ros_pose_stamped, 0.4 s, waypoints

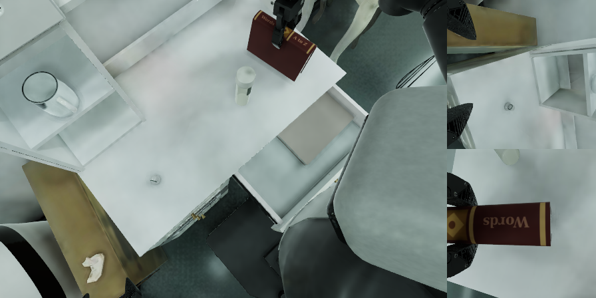R 485 -388 145, -15 2 -99, 16 -99 -4, 46. L 262 445 208, 74 -29 -60, -36 -93 1, 92. Camera 195 137 865, 19 -17 -97, -67 -75 0
right_pose: {position: {x: 0.4849, y: -0.3882, z: 0.1448}, orientation: {x: -0.994, y: -0.084, z: 0.073, w: 0.015}}
right_gripper: {position: 0.0459}
left_pose: {position: {x: 0.2621, y: 0.4452, z: 0.2082}, orientation: {x: 0.880, y: -0.160, z: 0.438, w: 0.086}}
left_gripper: {position: 0.0924}

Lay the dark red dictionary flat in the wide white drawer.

right_pose: {position: {x: 0.4415, y: -0.3580, z: 0.1525}, orientation: {x: -0.997, y: 0.035, z: 0.020, w: 0.058}}
right_gripper: {position: 0.0010}
